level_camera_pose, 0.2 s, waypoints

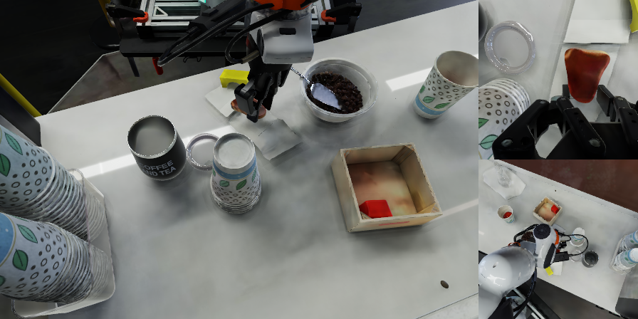R 30 468 346, -10 99 -12, 62 15 77, 36. Camera 532, -1 89 46, 100 2 0
R508617337490599488562515577036

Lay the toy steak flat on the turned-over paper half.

R507623337491599489563514577017
